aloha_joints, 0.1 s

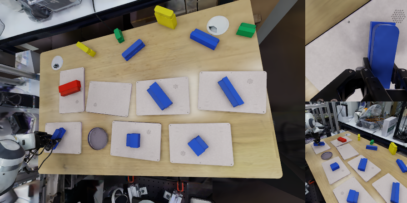R joints 46 29 16 -114 -13 143 98, 296 534 44, 0 0 -100, 49 87 0, 32. Camera 459 -199 700, 9 28 -95, 7 -96 -28
[0.799, 0.508, 0.271, -1.988, -0.227, 2.487, 1.712, 0.36]

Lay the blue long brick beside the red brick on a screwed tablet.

[0.796, 0.503, 0.274, -1.991, -0.225, 2.477, 1.711, 0.00]
